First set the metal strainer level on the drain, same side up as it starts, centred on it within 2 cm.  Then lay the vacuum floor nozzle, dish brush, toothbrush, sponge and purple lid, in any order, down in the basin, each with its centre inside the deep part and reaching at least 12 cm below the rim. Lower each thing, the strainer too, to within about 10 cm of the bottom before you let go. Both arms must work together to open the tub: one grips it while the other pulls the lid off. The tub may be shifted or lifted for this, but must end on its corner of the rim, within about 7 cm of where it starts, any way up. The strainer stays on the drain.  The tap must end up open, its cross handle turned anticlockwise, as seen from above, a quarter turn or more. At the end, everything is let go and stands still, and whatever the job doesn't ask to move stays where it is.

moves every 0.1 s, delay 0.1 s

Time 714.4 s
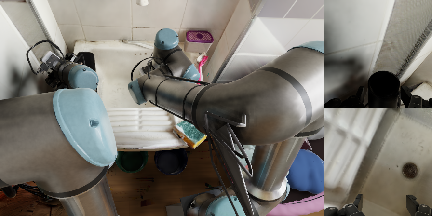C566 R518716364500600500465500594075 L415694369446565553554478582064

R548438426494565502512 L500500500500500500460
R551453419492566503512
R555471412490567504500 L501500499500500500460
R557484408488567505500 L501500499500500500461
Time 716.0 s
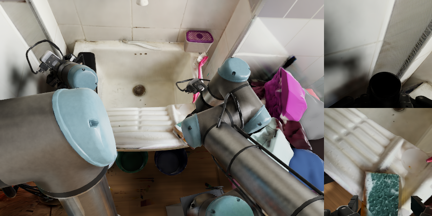C566 R547699319485598487575519564087 L415694369446565553554479582037

hold
R499508499 L502493500
R498515498500501500500 L503487500
R496527497 L510475500499498501490
R495538496 L517463500497497501490
R495539495 L536463498490490501490
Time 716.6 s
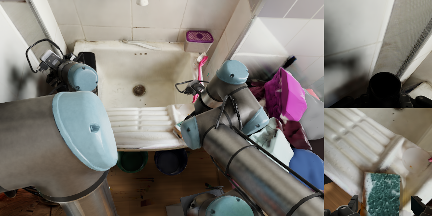C566 R547703318486598487575519563087 L416691368445566552553480582037

R495538495 L554466495483483501490
R496530496 L569476492476477501490
R496523497 L580484489471472502490
R497515498 L577507489470471502490
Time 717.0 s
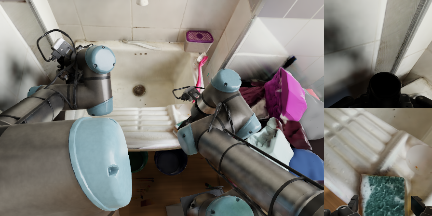C566 R545712317486598487575519563087 L429685368440573533541493591037

R498509499 L573528489469469502490
R499505500 L563556494471470501490
R499502500 L553578499474471501490
L538593508479474500490
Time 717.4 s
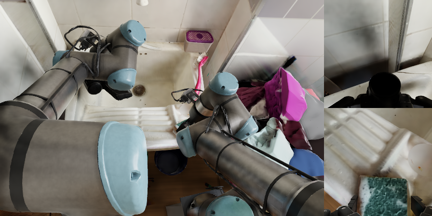C566 R545714317486598487575519563087 L444693366436577501519515597037

L526601517485478500490
R500500500500501500490 L517606519493483502490
R500500500500501500490 L511609519500486504490
R501500500500501500460 L508604514504490506490
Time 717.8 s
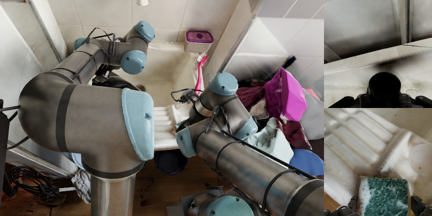C566 R545714317485598487575519563087 L450714369438576482503526597037

R501499500500500500460 L507598509508493507490
R501499500500500500460 L505577506507496506490
R501499500500500500460 L503558503505498505490
R500500500500500500460 L502536502503499503490
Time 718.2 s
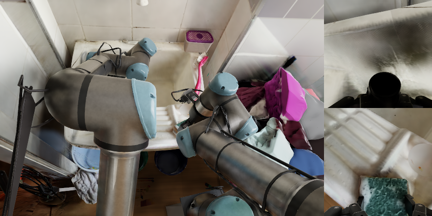C566 R545714317485598488576519562068 L452740372435573481495521598037

R500500500500500500460 L501521502
R500500501500500500460 L501511502501500501540
L501506502501500500540
L501503501501500500540
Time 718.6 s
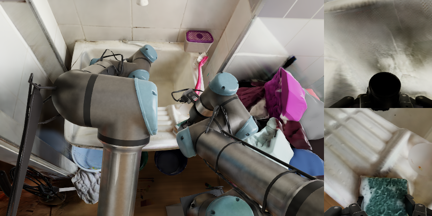C566 R545714317485598487576519562068 L452745372434573481494520598037

L501501501501500500540
L501500501500500500540
L501500500500500500532
L501500500500500500517
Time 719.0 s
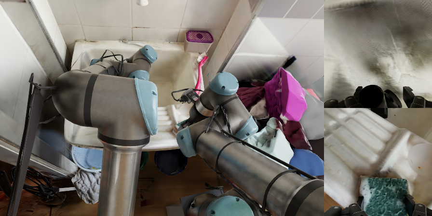C566 R545714317485598487576519562068 L452745372434573482494519598077

L501500500500500500510
L500500500500500500509
L500500500
hold
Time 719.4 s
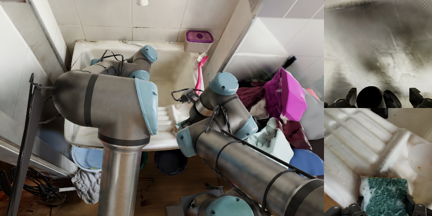C566 R545714317485598487576519562068 L452745372434573482494519598087

hold
R500493500 L506494502
R500487500 L511488503
R498475505501503500490 L520475505499505499500
R496466510501506499490 L527464506499511498500
R489471534502519497490 L524457504498527495500
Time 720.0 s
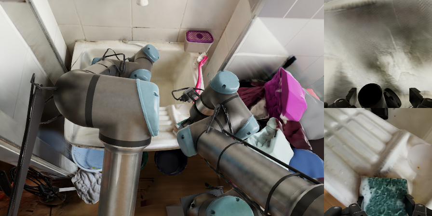C566 R545710318485598488576519562068 L455742373434573482496520598087

R483478556503531494490 L519455500497542492500
R476489578504543492490 L512455496496555489500
R472497593505552491490 L507455493496563488500
R469503603506557490490 L505455490496568487500
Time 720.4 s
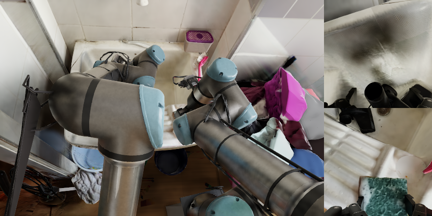C566 R542705329487599493589515544068 L459733373436577499525522594087

R467506607506559490490 L503455489496571487500
R469513604506558490490 L503454488496573486500
R470520599506556490490 L504453488496575486500
R477538582506550491490 L505452488496577486500
